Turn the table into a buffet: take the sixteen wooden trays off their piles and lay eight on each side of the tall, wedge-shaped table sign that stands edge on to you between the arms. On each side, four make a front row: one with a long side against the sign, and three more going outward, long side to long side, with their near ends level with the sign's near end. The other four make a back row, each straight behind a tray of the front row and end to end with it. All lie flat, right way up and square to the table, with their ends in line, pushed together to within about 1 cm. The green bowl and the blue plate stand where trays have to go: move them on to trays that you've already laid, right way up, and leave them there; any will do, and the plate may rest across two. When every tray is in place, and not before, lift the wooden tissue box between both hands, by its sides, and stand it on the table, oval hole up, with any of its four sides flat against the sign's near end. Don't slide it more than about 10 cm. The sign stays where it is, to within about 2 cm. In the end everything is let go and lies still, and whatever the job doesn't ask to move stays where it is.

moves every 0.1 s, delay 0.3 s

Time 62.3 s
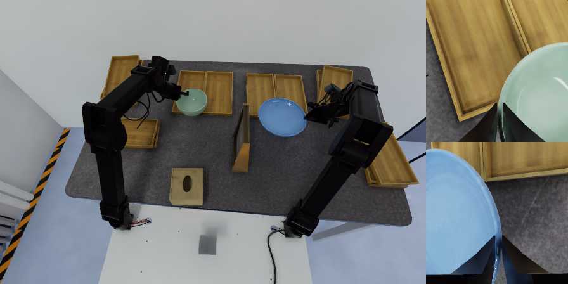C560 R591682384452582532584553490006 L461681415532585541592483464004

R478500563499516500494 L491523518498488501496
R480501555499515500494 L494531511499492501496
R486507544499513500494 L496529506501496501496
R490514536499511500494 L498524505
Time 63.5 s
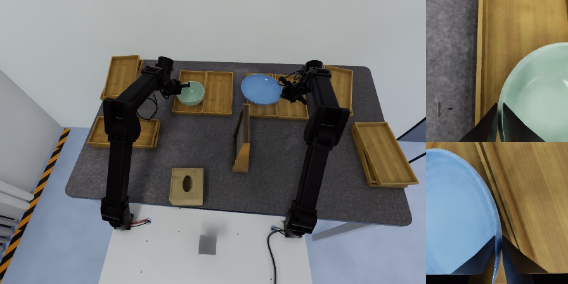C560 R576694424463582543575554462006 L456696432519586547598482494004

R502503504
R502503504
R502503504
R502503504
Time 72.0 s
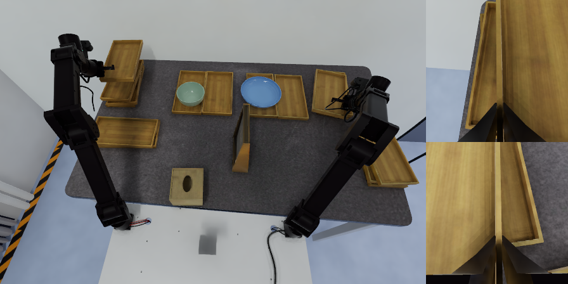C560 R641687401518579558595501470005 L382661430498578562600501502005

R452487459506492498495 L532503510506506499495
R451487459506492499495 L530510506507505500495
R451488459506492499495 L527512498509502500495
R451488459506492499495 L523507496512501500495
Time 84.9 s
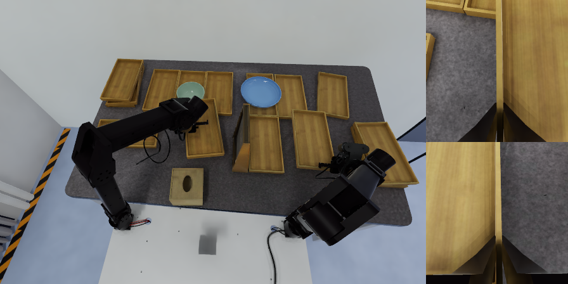C560 R611691337507578563599500489005 L472686373491587548600505508005

R495514510505497499495 L514521504503502495495
R498509510505498499495 L512512504503501495495
R499507508504499500495 L511509504503500495495
R499501507504499500495 L509503503502500496495
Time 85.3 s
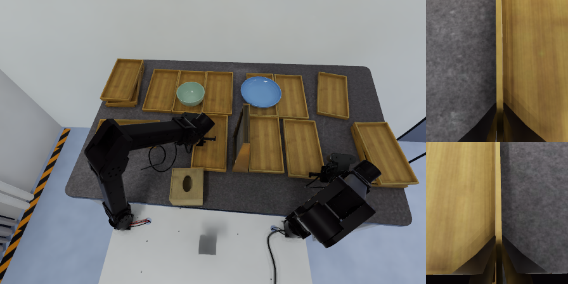C560 R606701334505578563600501491005 L478702370498588548600506494005

R499497506504498500495 L506500502
R498496504504498500495 L504498501
R497496504503498500495 L505498501
R497495504503498500495 L505499501
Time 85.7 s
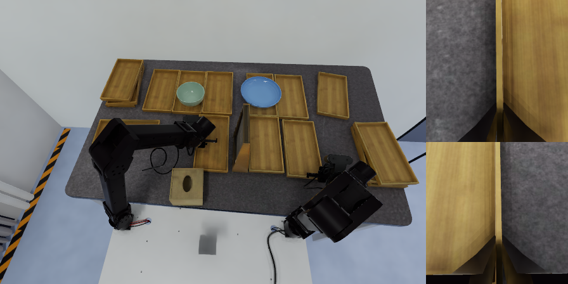C560 R606705336506577563600500491005 L480705371500587550600504494005

R497495504503498500495 L504499501
R498496503503498500495 L504498501
R498497503503498501495 L503498501
R498498502 L502498501
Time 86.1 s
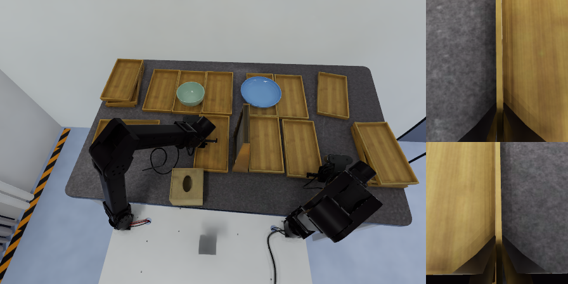C560 R606705336506577564600500491005 L480705371500587550600504494005

L502498502
L501498502
L501498501
hold
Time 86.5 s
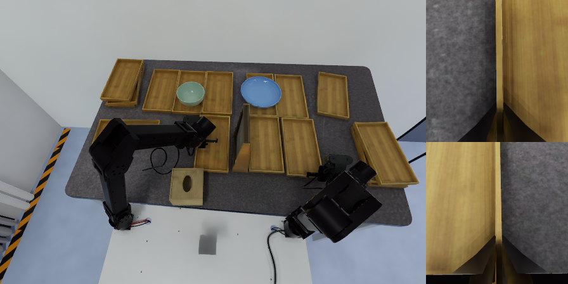C560 R606704337504575566600501493005 L481705371501587550600503493005

hold
R498500503 L503499504
R496500507 L506499507
R497501507 L506501507
R499502504 L502503504
R500504501 L500504501
R501505500 L499504500
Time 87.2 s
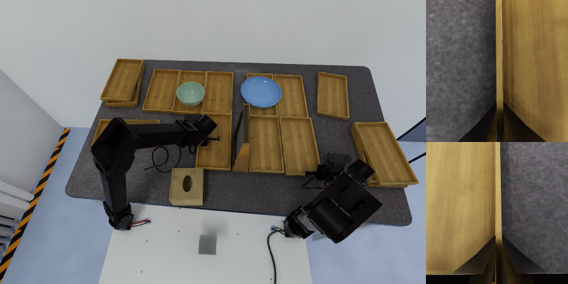C560 R605703339503574567600501494005 L483704373502586551600501493005

R501504499498501499521 L498503499499500501521
R501502499499501499521 L498502499499500501521
R502502498498501499515 L498503499499500501516
R502505496497502500500 L497504498
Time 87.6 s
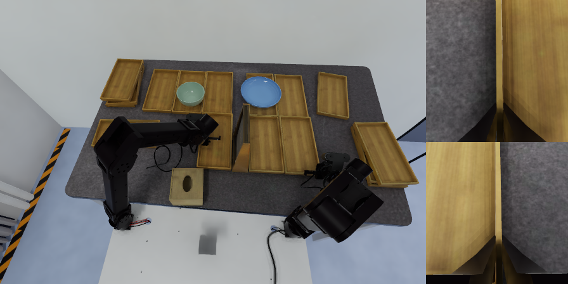C560 R604704340503574567600501494008 L484705374502586551600501493007

R502505496497502500500 L497503498
R502504496497502500500 L497503498
R502503497497501500500 L498503498
R501498496 L498498497
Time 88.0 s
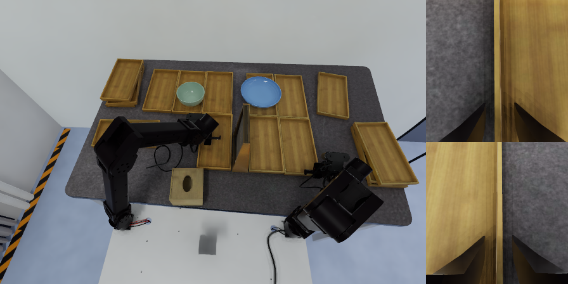C560 R604704340503573568600501495025 L484705374502586551600501494025

R501492496 L499492496
R500485494500500499507 L500484495500500500506
R499481492500500499507 L501478495501500500506
R499476494 L498472494500502500500
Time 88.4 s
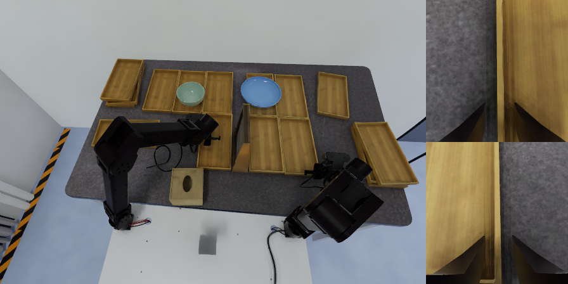C560 R604704339504575566600501493025 L483705373501587550600502494025

R499473497 L494469494500504500500
R501478511500500501500 L484475499499509500500
R503486524500501502500 L476483505498515500500
R507493543500503501500 L466492509496521501500
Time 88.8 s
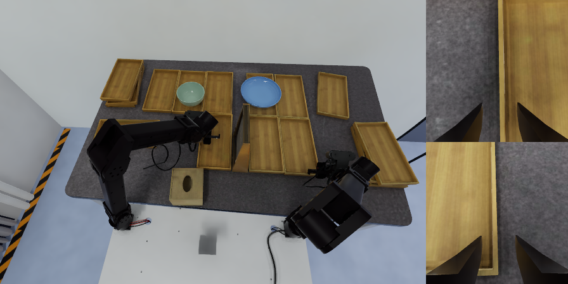C560 R605696337506575566600499492031 L483697371502587550600502493031

R512494556501505500500 L462495512496525501500
R515494565501506499500 L463496513496528501500
R516494568501507499500 L464496513497529502500
R516495568502507499500 L463496512497530502500
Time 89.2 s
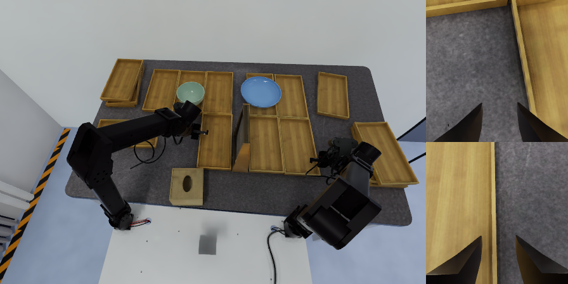C560 R607691348505576565600501492031 L471691374510589545597501476031

R515496567502506499500 L464495512497530502500
R515496567501506500500 L464496512497530502500
R514496567501506500500 L464498510496529502500
R513498565500506500500 L463498510497529502500
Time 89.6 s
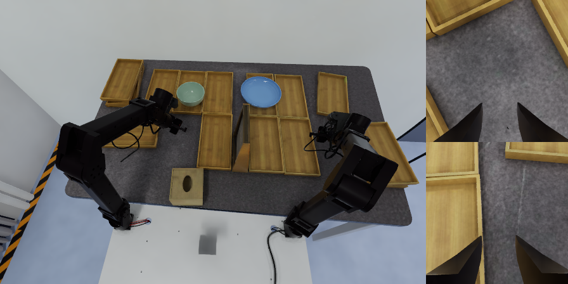C560 R613690373509576565599500486031 L455691380520591535585502447031

R512501564499506500500 L463498510497530502500
R512503560498506500500 L462498510497530502500
R511505556498505501500 L462498510497531502500
R508511541498504501500 L461498509497531502500
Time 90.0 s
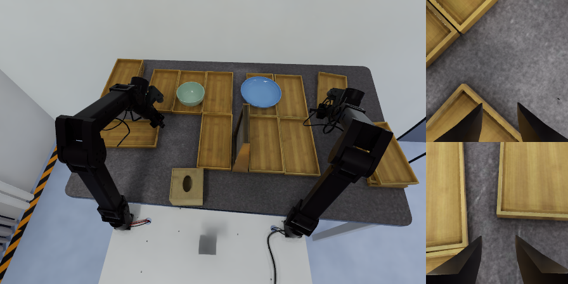C560 R620688399514574565598500480031 L440690387526594523564502423031

R506517528498503501500 L460498509497532502500
R503515513 L462499508497530502500
R502509505 L465501506497528502500
R501503502 L476507502497522502500
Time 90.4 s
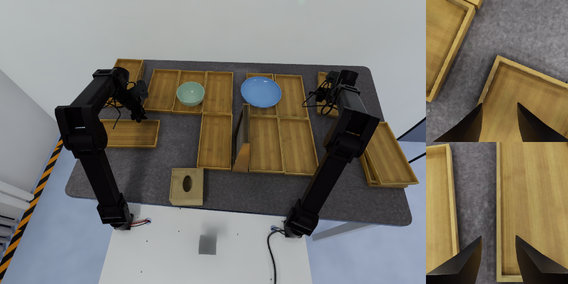C560 R624690419517575564597500475031 L423689394527596511533502406031

R501502502 L485513500497516501500
R500504501 L496509498498509500500
R500504501 L500503497499504499500
R500503501 L502499497
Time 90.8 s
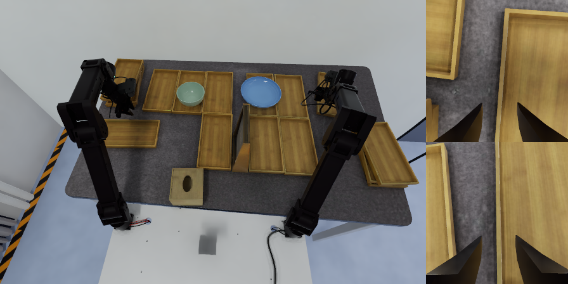C560 R625692421517576563596500474031 L410691399524597502504501400031

L503499498
L503499498
L503499498
L503499498
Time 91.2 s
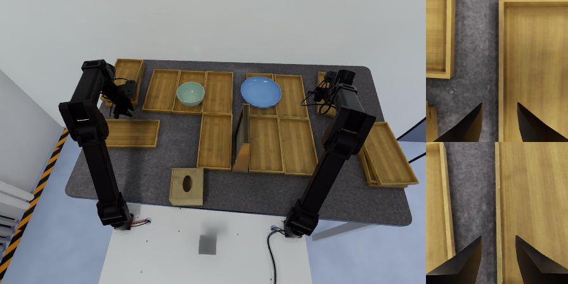C560 R625693421517576563596500473031 L408693399524597500499501400031

L503499499
L502499499
hold
hold
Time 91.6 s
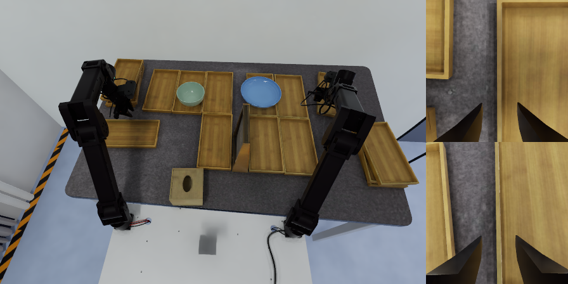C560 R625693421517576563596500473031 L408693398524597500499500400031

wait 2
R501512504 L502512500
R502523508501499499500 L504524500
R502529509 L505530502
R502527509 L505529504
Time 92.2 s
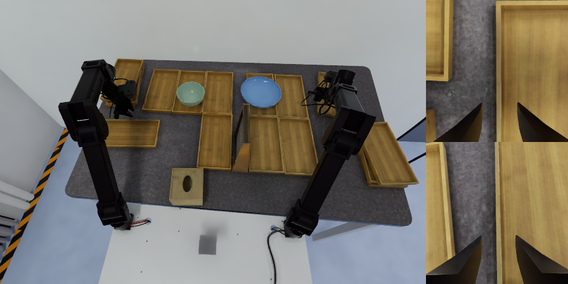C560 R625693421517576563596500473031 L409693398525597499499500400031

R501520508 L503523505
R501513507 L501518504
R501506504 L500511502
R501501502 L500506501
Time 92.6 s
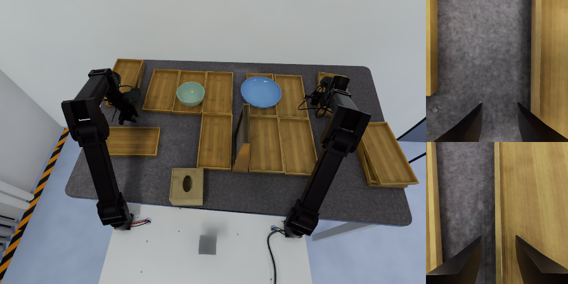C560 R626703424517576563596500474031 L411703397525597499498500400031

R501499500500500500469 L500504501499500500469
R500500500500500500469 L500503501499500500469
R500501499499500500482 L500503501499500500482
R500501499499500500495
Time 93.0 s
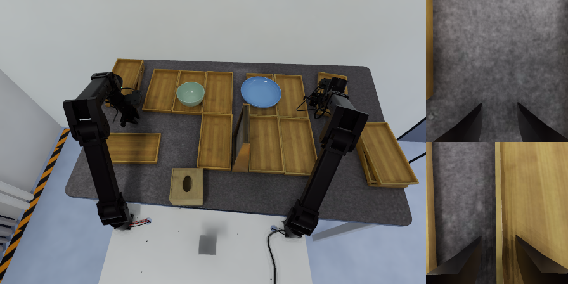C560 R626706426517575564597500474024 L411706398525597500498500400024

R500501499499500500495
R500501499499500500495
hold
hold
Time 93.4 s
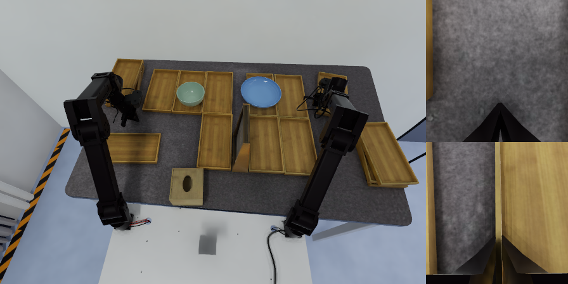C560 R626705426517575564597500474005 L411706398525597499498500400000

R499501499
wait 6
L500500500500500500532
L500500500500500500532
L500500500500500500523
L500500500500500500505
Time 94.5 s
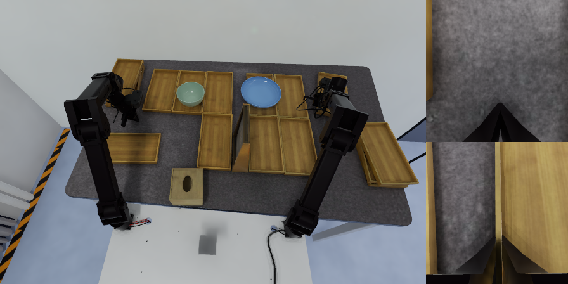C560 R626705426517575564597500474005 L411706398525597499498499400004

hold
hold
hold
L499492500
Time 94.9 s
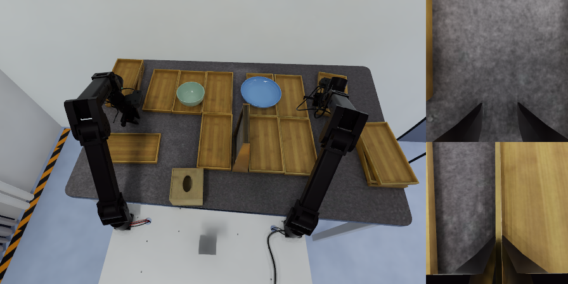C560 R626705426517575563597500474005 L411706398525597499498499400031

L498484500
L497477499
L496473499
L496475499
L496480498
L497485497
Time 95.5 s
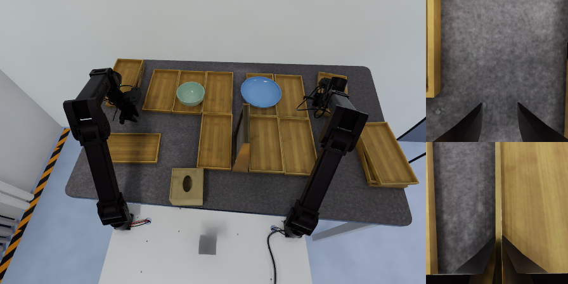C560 R626705426517575563597500474005 L411701398525597498498499400031

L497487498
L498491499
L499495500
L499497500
